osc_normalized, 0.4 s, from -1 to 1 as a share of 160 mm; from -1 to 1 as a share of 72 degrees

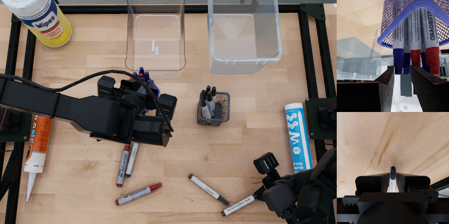R -212 -239 28, -24 50 -83, -90 -44 0, 12. L 74 60 136, 75 -28 -60, 32 95 -5, 21. Camera -147 8 773, 22 0 -98, -1 -100 0

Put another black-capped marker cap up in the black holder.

[0.209, 0.320, 0.530, 0.069, -0.291, 0.168, 1.00, -0.042, 0.030, 0.175, 0.006, 0.009, -0.001, 0.45]
